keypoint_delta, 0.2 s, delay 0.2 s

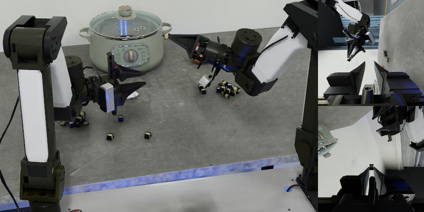R 36 495 1105, -92 -25 29, -17 -42 -89, 12. L -45 587 1060, 92 0 38, 0 100 1, 25. Camera 748, 0 53 85, 100 0 0

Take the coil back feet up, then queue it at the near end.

R499494502505477494505496514 L500500500500504500500495500
